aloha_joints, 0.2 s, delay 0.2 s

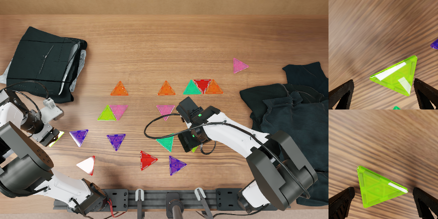R joints 38 97 49 -43 -1 12, 207 -94 15, -1 -1 -100, 42 -91 0, 85. L joints 40 106 64 -47 -1 79, 240 458 23, 1 1 -100, -62 -79 -1, 85. Camera 26 28 899, 32 0 -95, -1 -100 0
[0.699, 1.854, 1.109, -0.812, -0.012, 1.374, 0.92, 0.656, 1.690, 0.857, -0.744, -0.009, 0.208, 0.92]

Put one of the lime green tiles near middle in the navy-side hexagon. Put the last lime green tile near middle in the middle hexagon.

[0.693, 1.854, 1.068, -0.797, -0.010, 1.368, 0.93, 0.656, 1.691, 0.854, -0.742, -0.009, 0.208, 0.93]
